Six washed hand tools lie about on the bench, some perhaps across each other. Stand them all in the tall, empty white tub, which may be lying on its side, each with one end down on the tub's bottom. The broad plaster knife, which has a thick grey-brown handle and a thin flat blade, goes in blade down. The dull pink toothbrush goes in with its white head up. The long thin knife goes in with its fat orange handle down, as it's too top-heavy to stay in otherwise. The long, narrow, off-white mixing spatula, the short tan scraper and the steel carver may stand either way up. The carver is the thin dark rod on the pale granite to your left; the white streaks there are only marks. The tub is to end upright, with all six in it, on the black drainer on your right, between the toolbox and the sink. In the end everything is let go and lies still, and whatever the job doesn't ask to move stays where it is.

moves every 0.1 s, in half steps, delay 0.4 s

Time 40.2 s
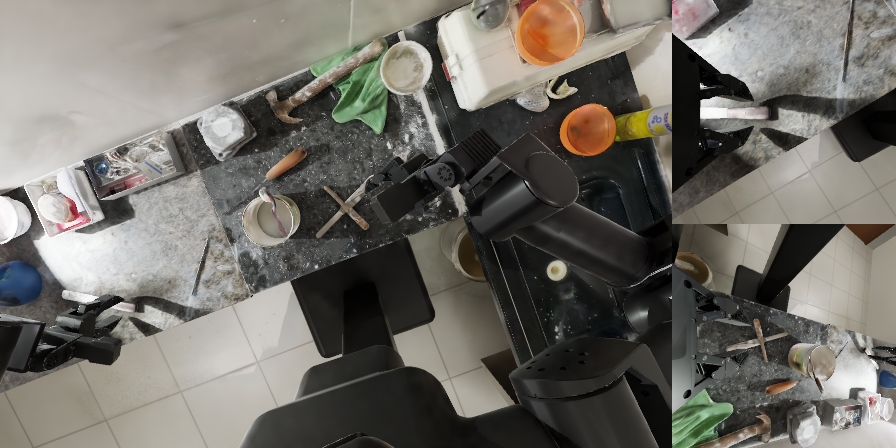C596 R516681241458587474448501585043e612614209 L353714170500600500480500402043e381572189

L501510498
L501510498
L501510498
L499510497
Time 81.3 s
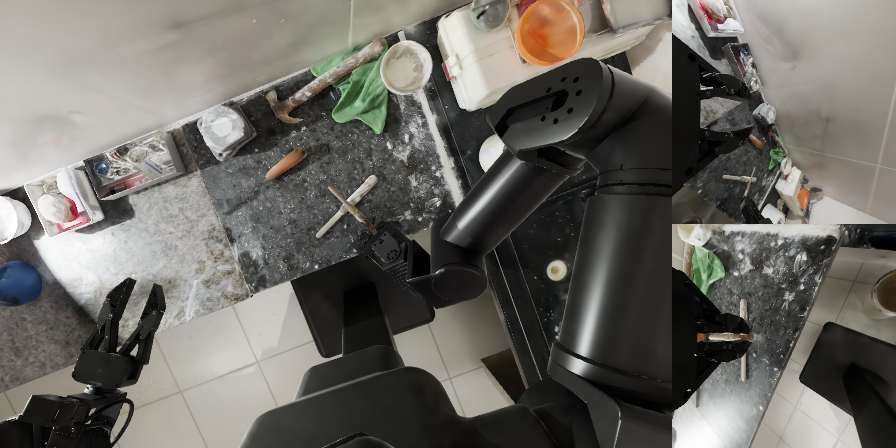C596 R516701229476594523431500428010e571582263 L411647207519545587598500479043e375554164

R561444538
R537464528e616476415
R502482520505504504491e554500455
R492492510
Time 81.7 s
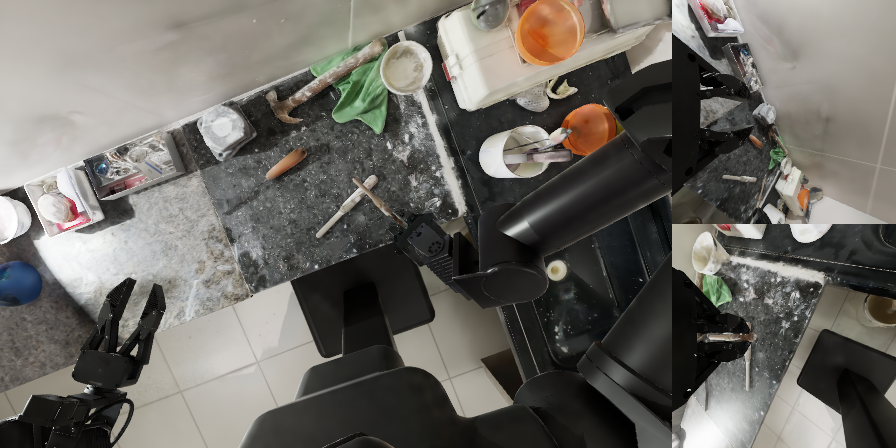C596 R531691234476595522431500428010e591569257 L411647207519545587598500479043e375554164

R494496506
R496498505
R497498503
hold
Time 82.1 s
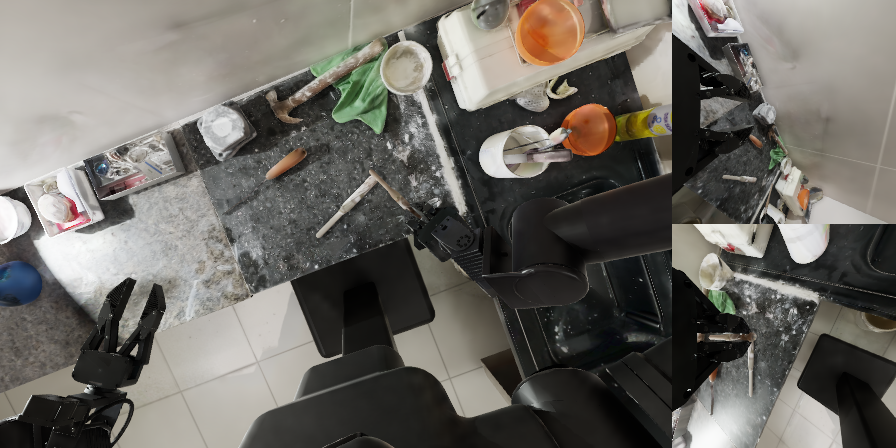C596 R536686237476594523430500428010e605563247 L411647207519545587598500479043e375554164

R504500501499498497491e497496503
R515504499499490491491e485488512
R531506502498480480491e471476524
R551504507497472472491e455464531
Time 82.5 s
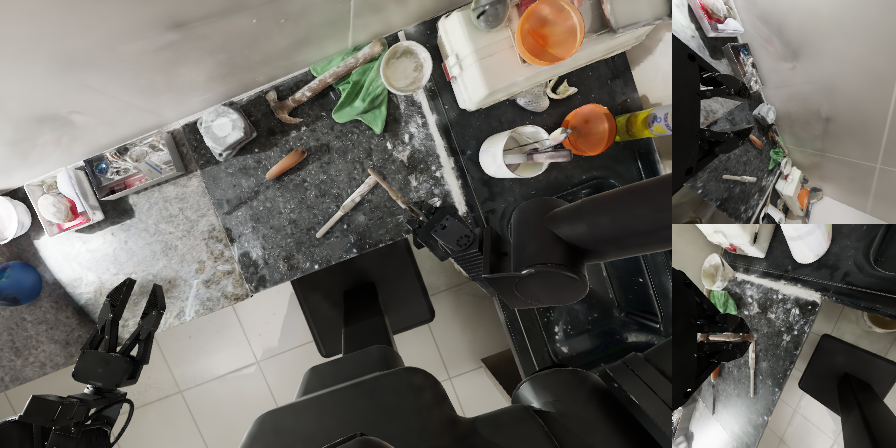C596 R536686237476594524430501428010e605563248 L411647207519545587598500479043e375554164

R564496518497464465491e441452535
R580486526496460456491e431446535
R587472536497460453491e419442533
R588456545498460451491e412438527
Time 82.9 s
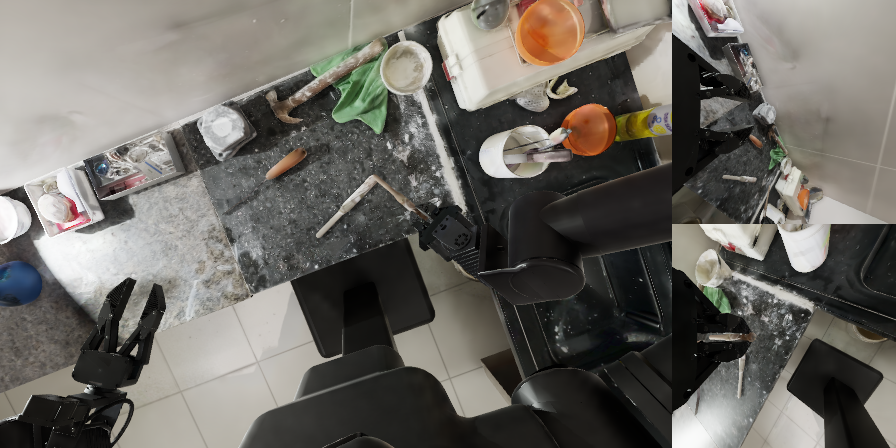C596 R543687236486597518441507420010e599559251 L411647207519545587598500479043e375554164

R591438550497462448491e409436519
R583424554499466449491e410438509
R572416555500470451491e415444502
R559416550500476458491e425452497
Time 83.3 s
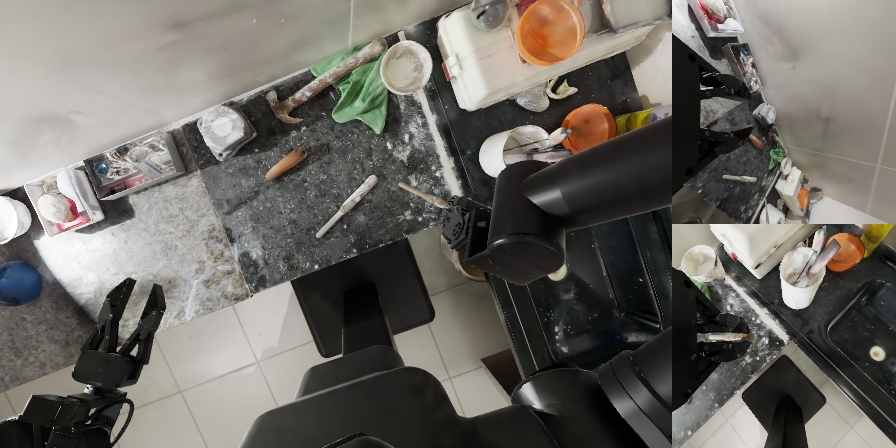C596 R562682240516598514470518406010e585548257 L411647207519545587598500479043e375554164

R544422543500480464491e437458493
R531436532501486473491e450470491
R514460520501492484491e470482494
R503484510500498494491e488492498
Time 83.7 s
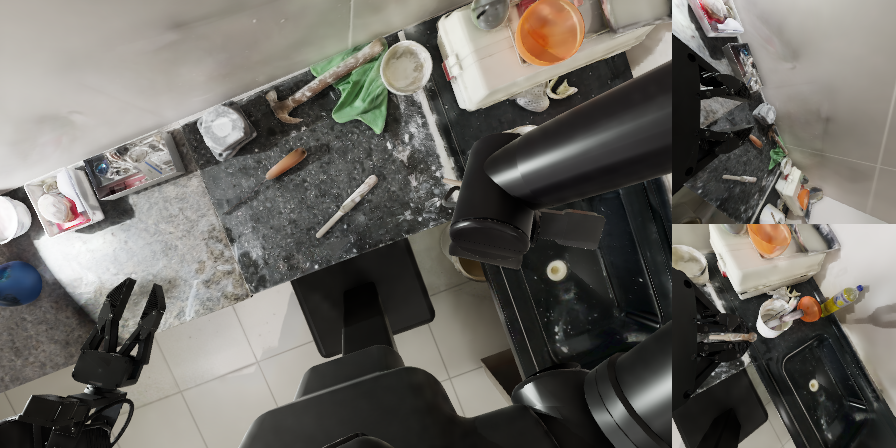C596 R579666249546587518498521402010e569538259 L411647207519545587598500479043e375554164

R498498506
hold
hold
hold
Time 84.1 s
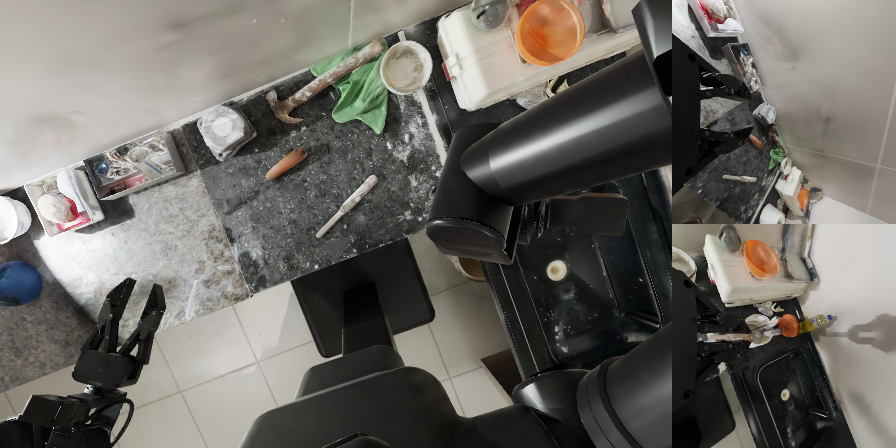C596 R584657253557580521507520402010e561533258 L411647207519545587598500479043e375554164

R515500505500496494491e494510506
R552502514500486477491e480538521
R592504521495476458491e464576536
R609506523489468447491e458604541
R599506526486460449491e459616534
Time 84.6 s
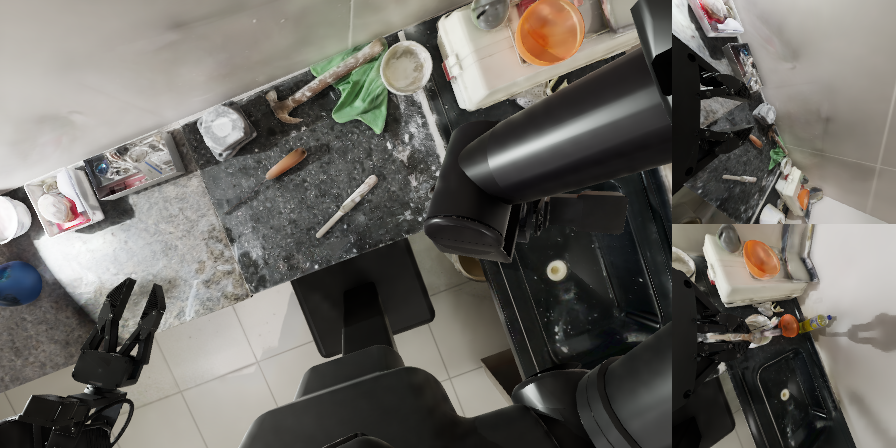C596 R584657254557579522509521403010e559536259 L411647207519545587598500479043e375554164

R576510520485462457491e467606522
R546508507488476473491e479574512
R520506498493492489491e492534504
R506502500
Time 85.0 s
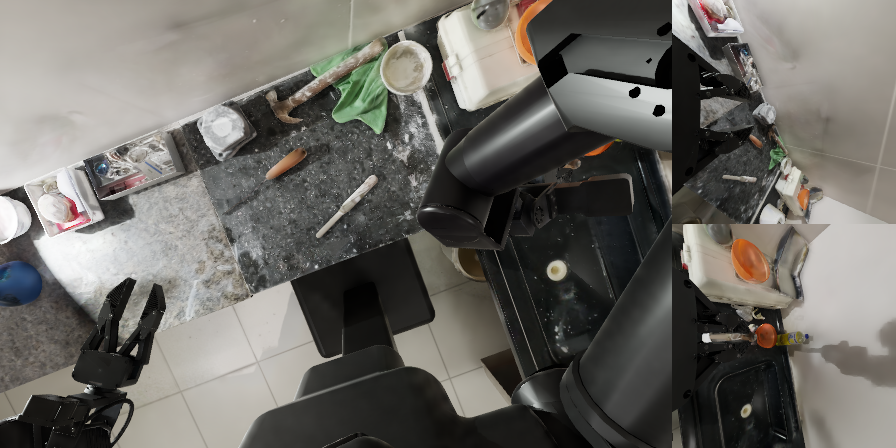C596 R603657262573559535537510407010e554549264 L411647207519545587598500479043e375554164

hold
hold
hold
hold
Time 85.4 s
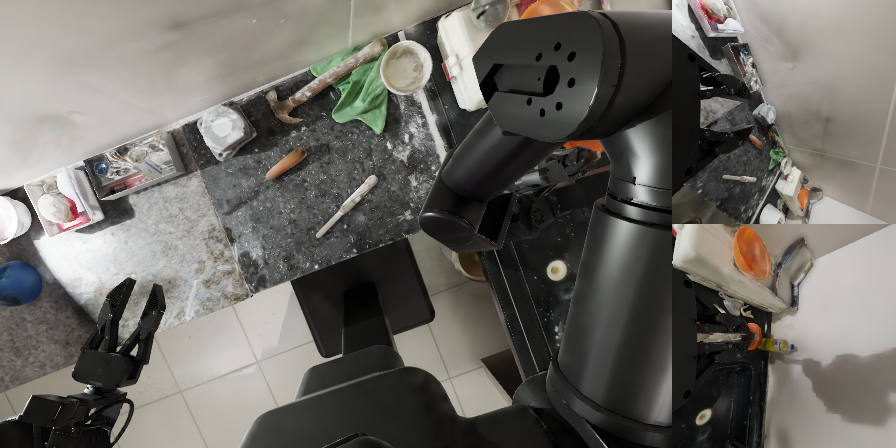C596 R608658263575552540547500412010e550560267 L411647207519545587598500479043e375554164

hold
R502526501e490530503
R501584503e478586503
R501632496e473632497
R501618485e480618491
R501560484e490562492
R499516491
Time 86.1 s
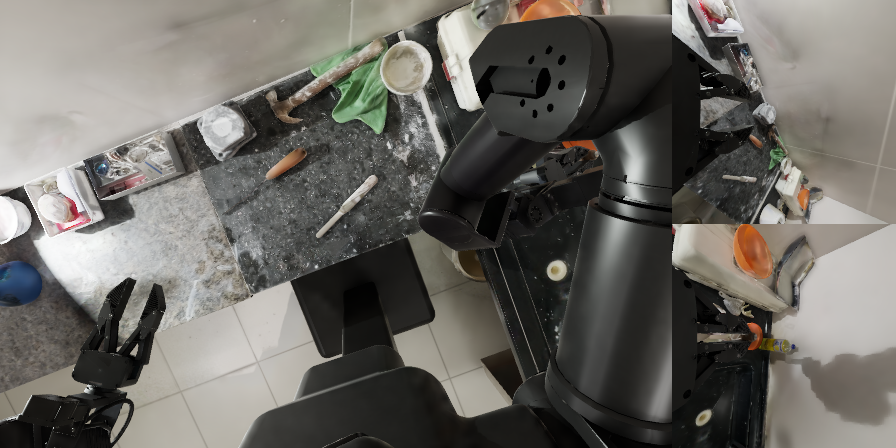C596 R609664264576551540546501411010e549566267 L411647207519545587598500479043e375554164

hold
hold
hold
hold
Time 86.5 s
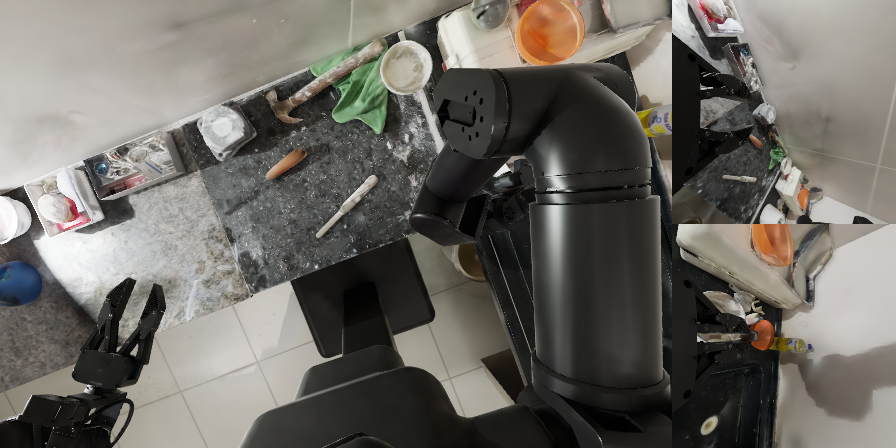C596 R609679262576551540547500412010e546582266 L411647207519545587598500479043e375554164

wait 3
R500530500
R501560498
R501572496e522572484
R502542494498498499517e537548490
R505514493500502500517
R501502496500502500514
R500498500501500498506e526508498
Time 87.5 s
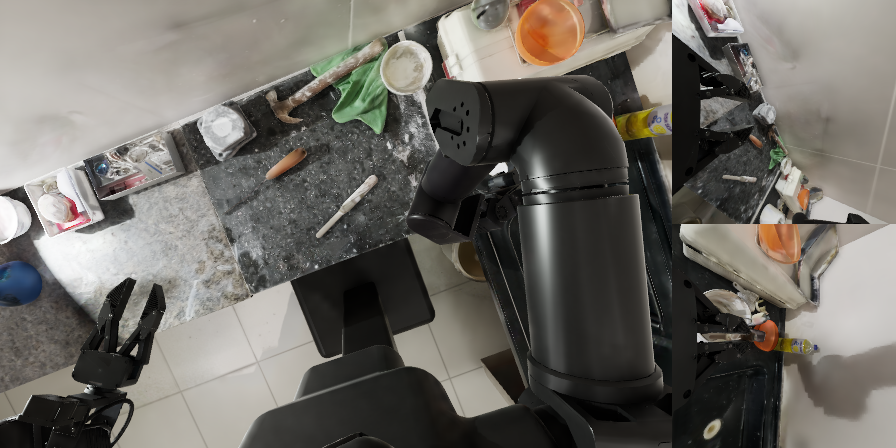C596 R608688263575552541547501412010e547587265 L411647207519545587598500479043e375554164

R481478489e518496502
R462464474
R446454479499498502518
R443452482501498503518
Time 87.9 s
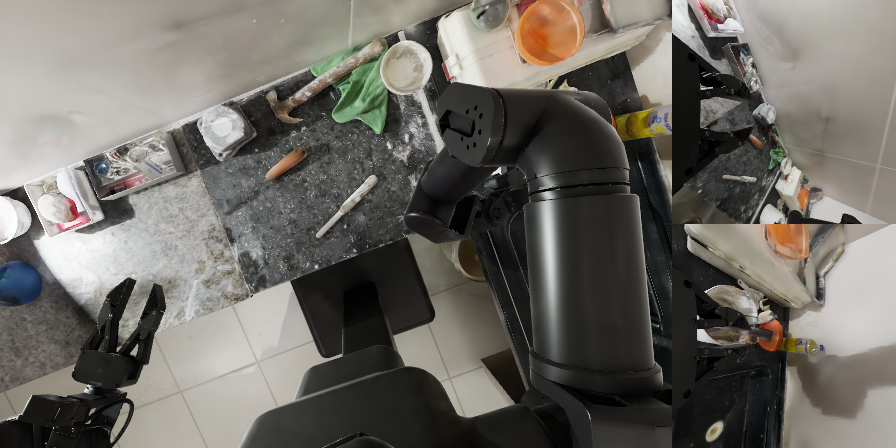C596 R608690262575551541548500412025e550591264 L411647207519545587598500479043e375554164

R446458492492494512513
R446466504483490524505e550434515
R448466503482490528500e568426513
R447468501482492528500
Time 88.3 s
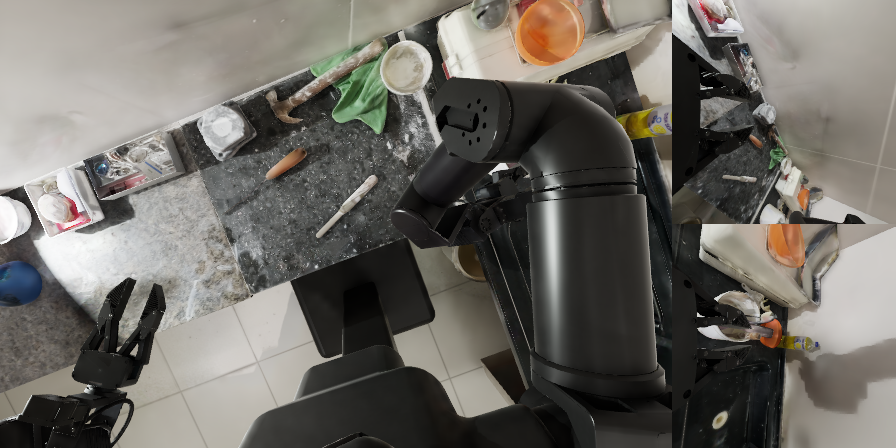C596 R600681255576551539546500411039e550586265 L411647207519545587598500479043e375554164

R446466503482490528500
R444464504483490530500e577428493
R465478505492494518500e541450493
R483486511500498506500
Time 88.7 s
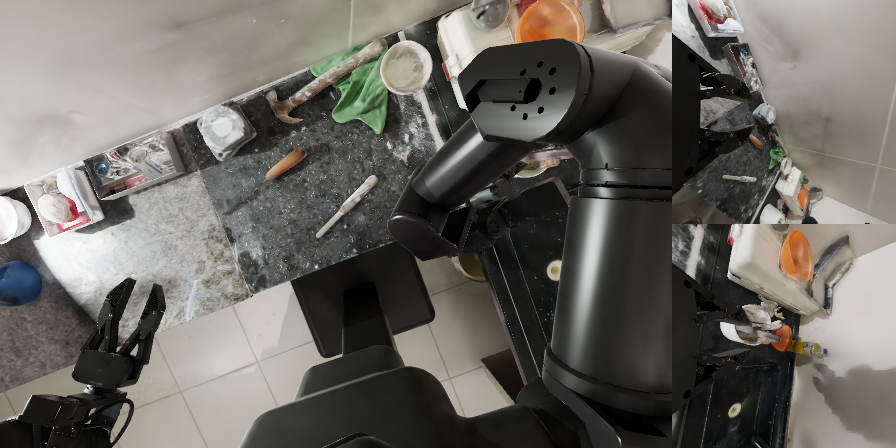C596 R590675254564568536552496415043e557574267 L411647207519545587598500479043e375554164

R497496509
R497498509
R497498508
R497498508
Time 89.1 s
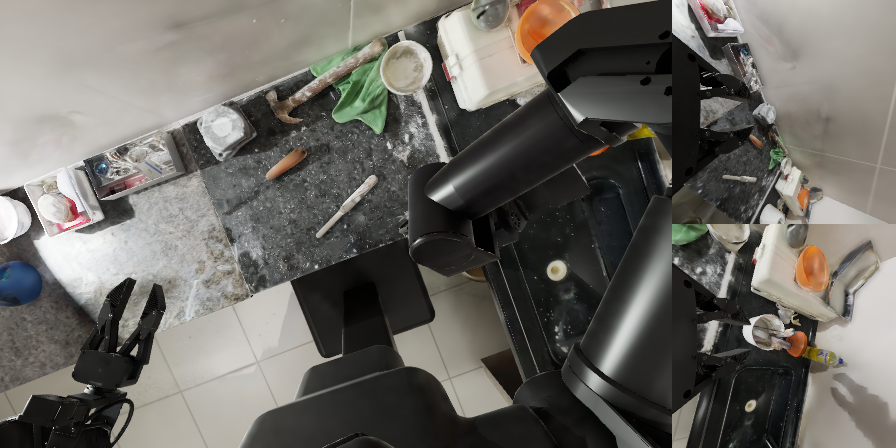C596 R584671254553579531556495417043e566565266 L411647207519545587598500479043e375554164

R498498506
hold
hold
hold
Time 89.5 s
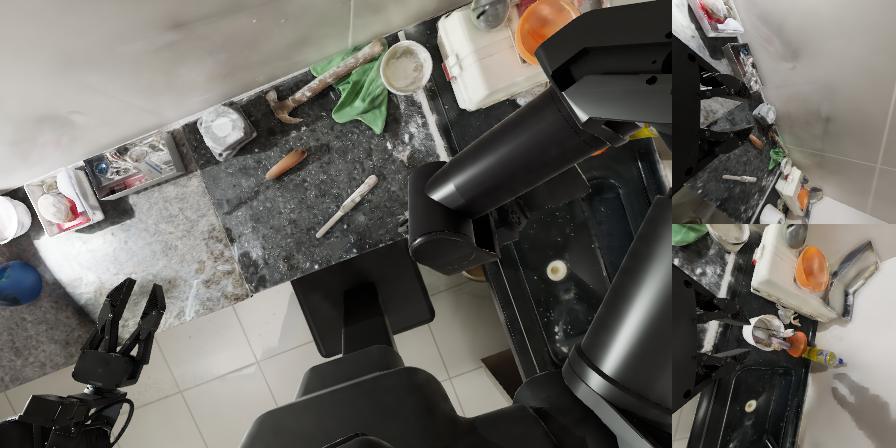C596 R583671254553579532556496417043e567565266 L411647207519545587598500479043e375554164

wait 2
R496502499e498502499
R487510494501502504500e496504501
R471524486499506510500e493510502
R455536476499510516500e490516503
R436548471499512521500e486524504
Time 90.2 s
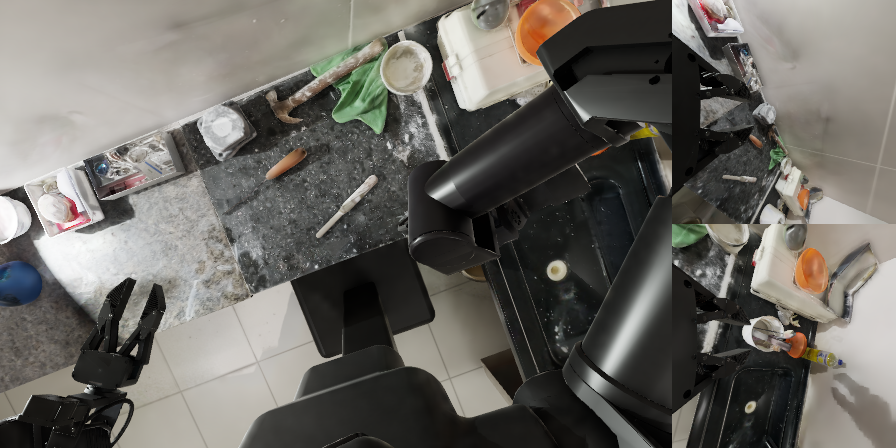C596 R583671255553578532556497417043e567565266 L411647207519545587598500479043e375554164

R422554462498516523500e482530502
R405560457497520528500e480534504
R390562451497524533500e478536501
R375562446496528535500e477542500
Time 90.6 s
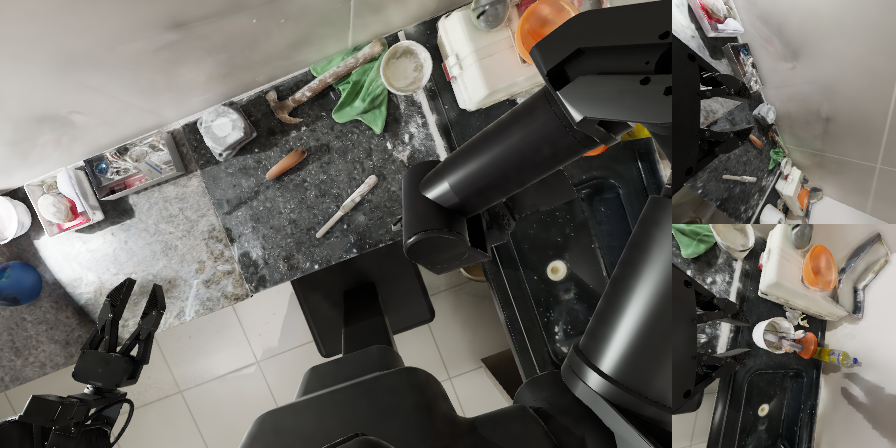C596 R574677251546584529550502414043e565567266 L411647207519545587598500479043e375554164

R360558441496532537500e473548497
R343554439495536539500e474550495
R333546438492540542500e473554493
R324536439492544542500e474556491
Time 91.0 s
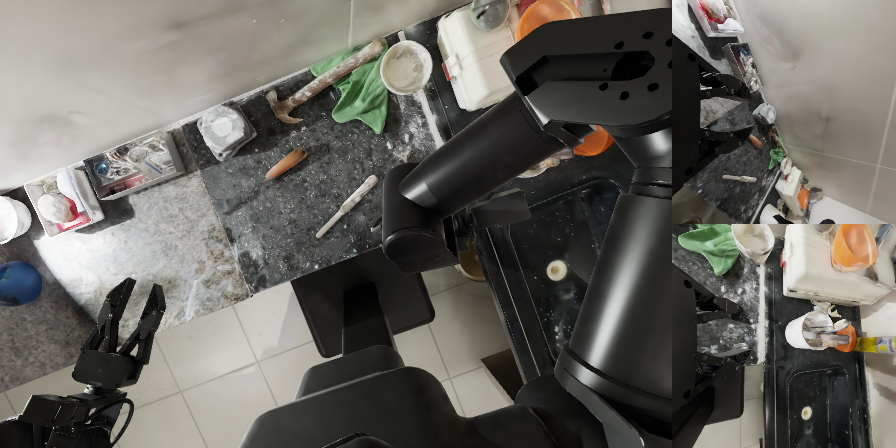C596 R552690242530593521532511406043e561574267 L411647207519545587598500479043e375554164

R318522444490548541500e472558488
R312510450488552542500e474560485
R314498461486556540500e475562481
R319488471485560537500e474564476
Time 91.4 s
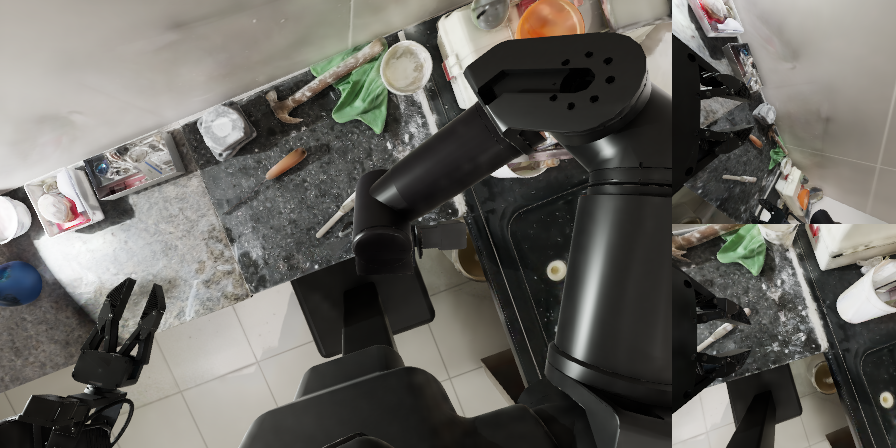C596 R518699232507599513499513401043e556584266 L411647207519545587598500479043e375554164

R328480483484564535500e476564473
R343474496481568531500e476562471
R359472510479570529500e479560468
R377472525479572524500e481560464
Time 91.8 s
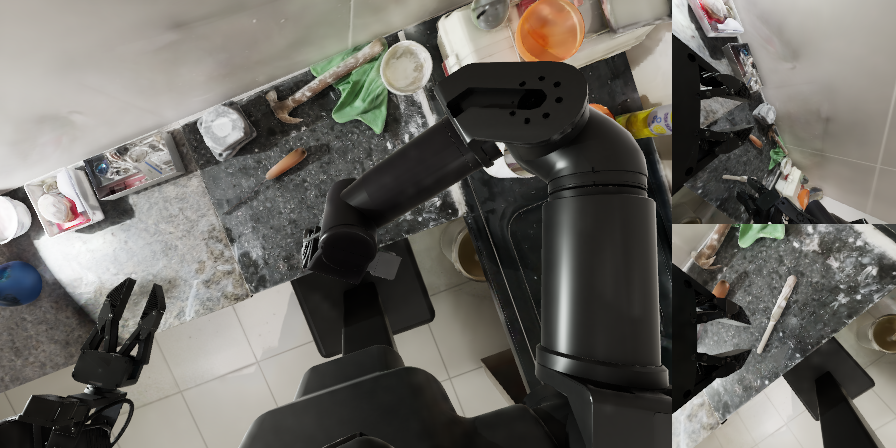C596 R479698225481598508458499409043e551595262 L411647207519545587598500479043e375554164

R400478533476572519500e483558462
R420484540473572516500e484554461
R442492546473572512500e487552459
R460502548472570507500e487550457
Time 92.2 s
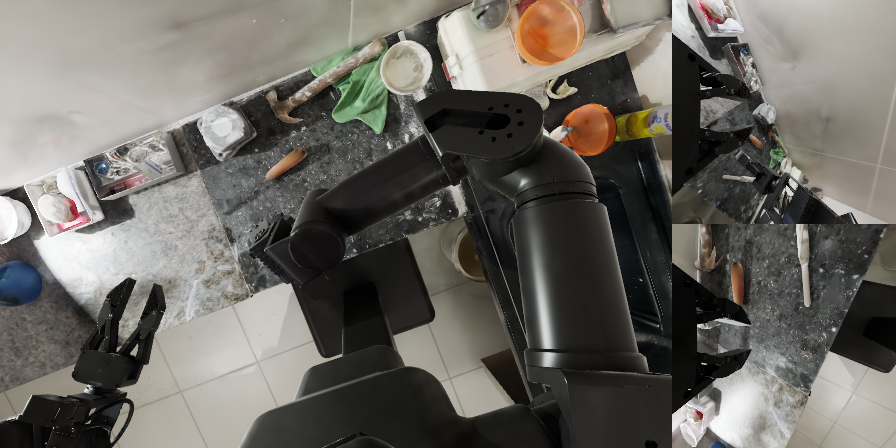C596 R449692229465593510421476443043e547607256 L411647207519545587598500479043e375554164

R479514542471568505500e489546458
R495522539472566503500e491542459
R510528531471560498500e493538459
R519534524472556497500e494534462
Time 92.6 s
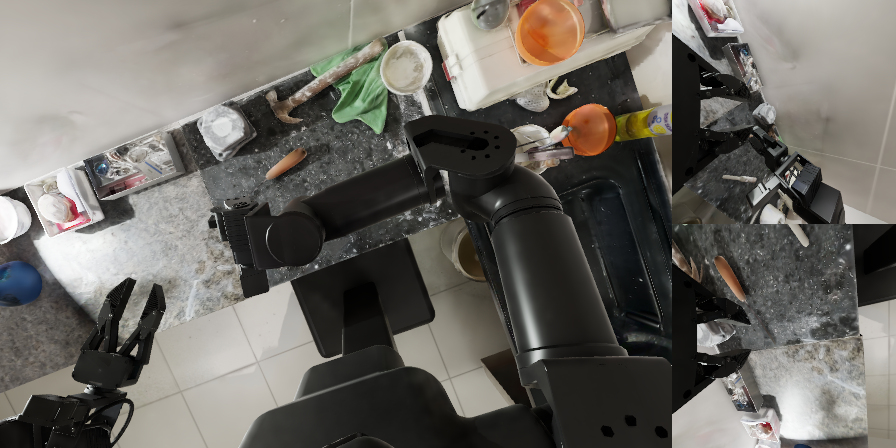C596 R436690240463592512407463495043e544617249 L411647207519545587598500479043e375554164

R526536517474552495500e493530464
R530538506475546493500e495526466
R530536500477540494500e495522471
R527532497481534493500e497518473
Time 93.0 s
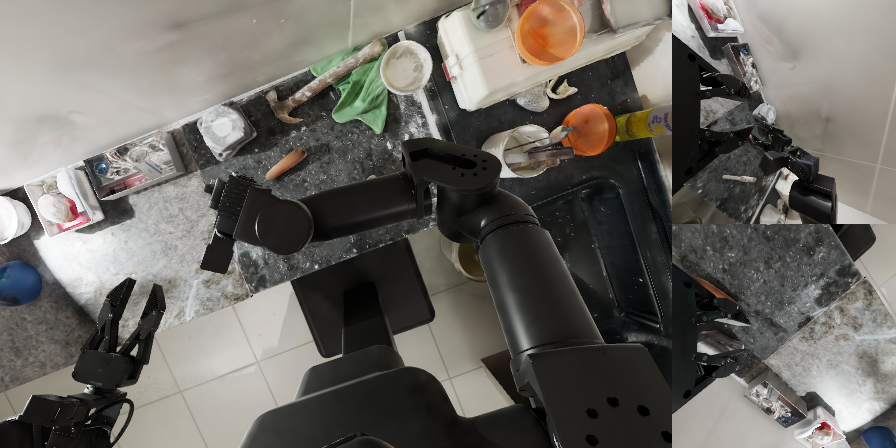C596 R438695249468594510416467543043e543624241 L411647207519545587598500479043e375554164

R523526493485526495500e497514478
R516518491489518496500e499510485
R511512493492510497500e499506489
R503506492e500504494
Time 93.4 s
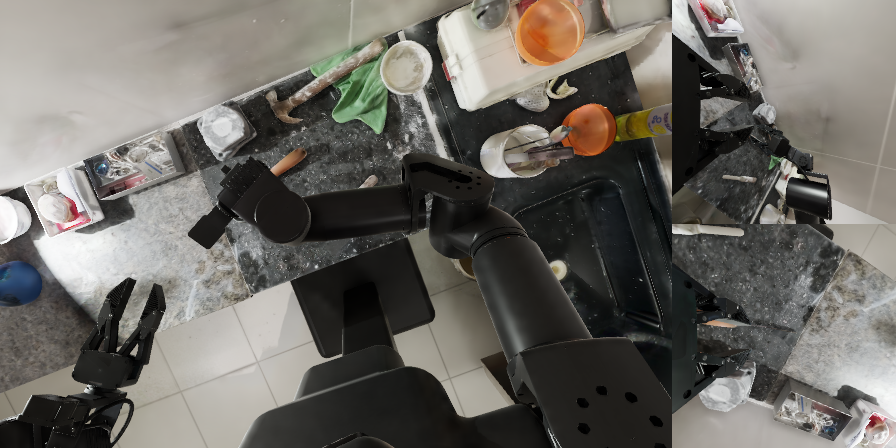C596 R444701251475597504432479570043e542628236 L411647207519545587598500479043e375554164

R500504494
R499502496
R499500496
R499500496
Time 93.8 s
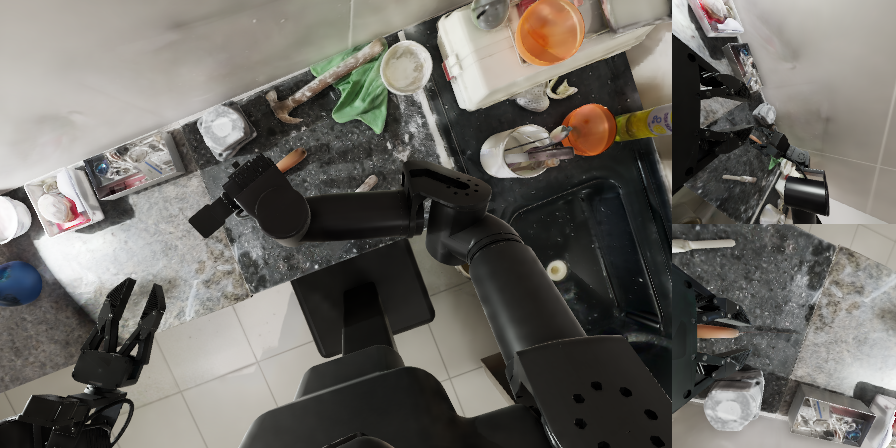C596 R446704250477597501438484577043e542630234 L411647207519545587598500479043e375554164

R499502496
R499502497
R499500497
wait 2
R500504500500500500485
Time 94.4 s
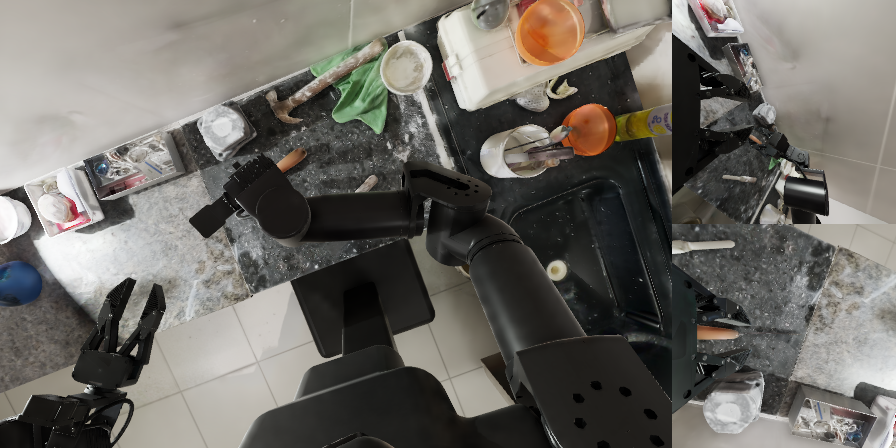C596 R446704250477597500438485577043e542630234 L411647207519545587598500479043e375554164

R500508500500500500485
R500524500500500500488
R500534500500500500495
R503536497
R503520499
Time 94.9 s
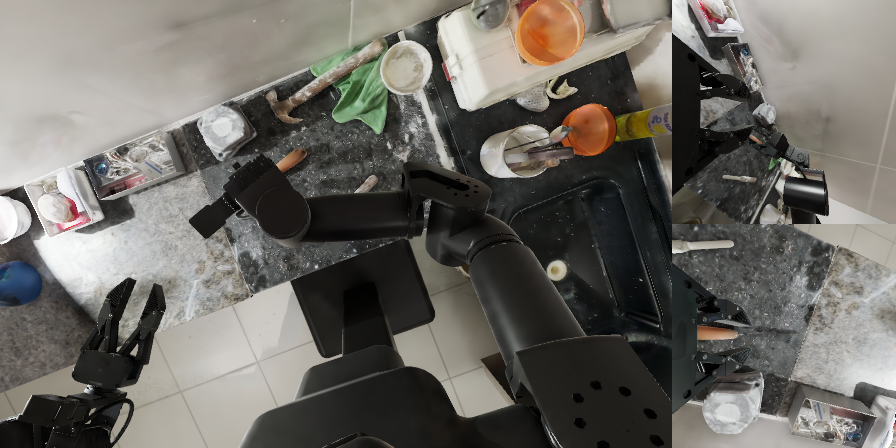C596 R446705250477597501438485577032e541630233 L411647207519545587598500479043e375554164

R501516498e498496506
R500518500e497494508
R502516505
R502514505
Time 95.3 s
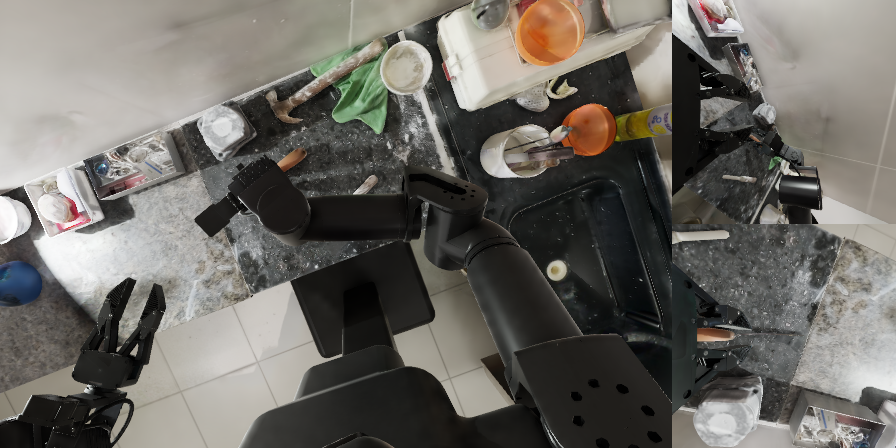C596 R447711250477597501438485577028e541631232 L411647207519545587598500479043e375554164

R499514502
R500516500
R501514498
R501508498500500500472
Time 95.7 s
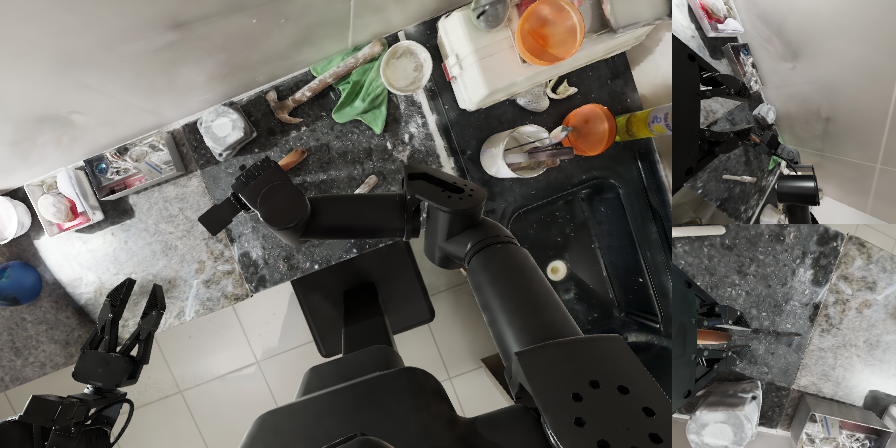C596 R447714250477597501438485577028e541631232 L411647207519545587598500479043e375554164

R499504497500500500472
R501502498500500500482e499492510
Re501492511
R503500503
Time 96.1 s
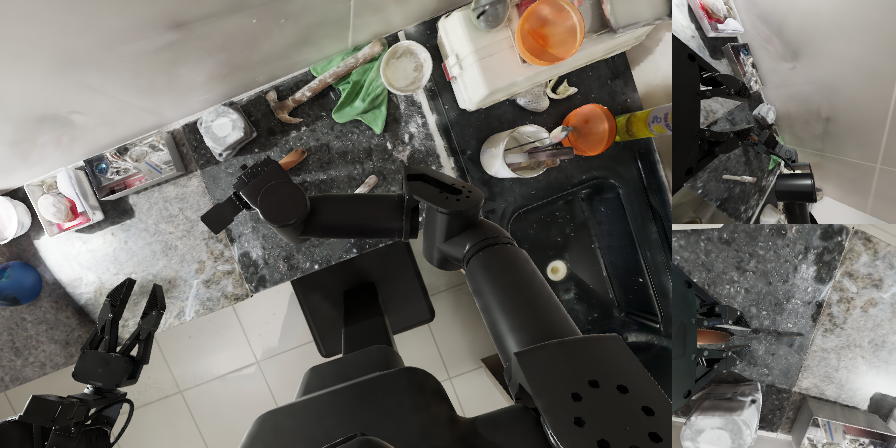C596 R447716250477597501438484577019e540631232 L411647207519545587598500479043e375554164

R503500503
hold
hold
hold
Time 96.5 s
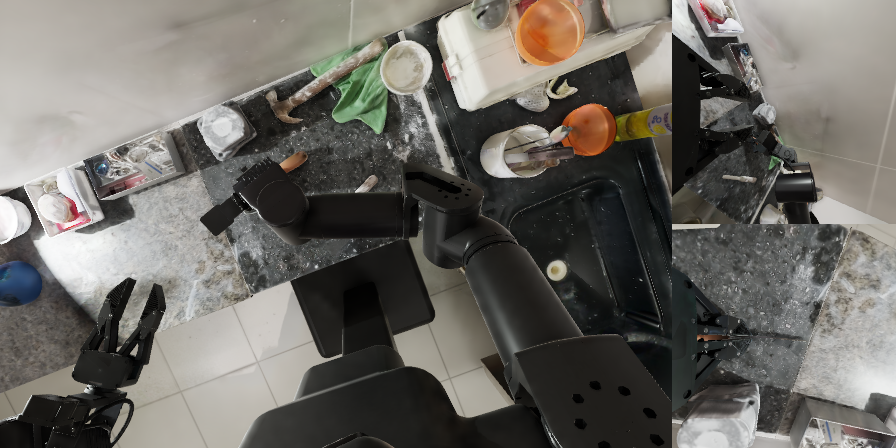C596 R446716249476597501438485577005e540630233 L411647207519545587598500479043e375554164

R500480500
R500458500
R511430506502502501496
R528416510502504501496
R550424513501508503496
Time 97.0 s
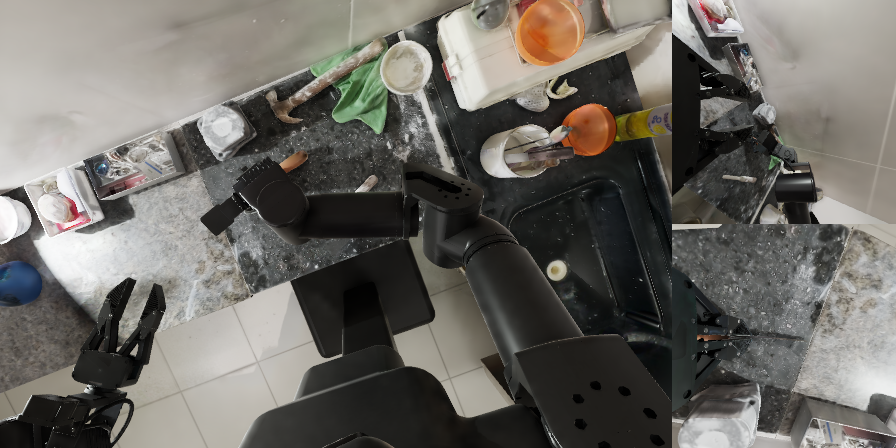C596 R447715249477597500439485578005e541630234 L411647207519545587598500479043e375554164

R564436516501512503496
R573444515499512502496
R570444512499512502496
R569446513502512501496
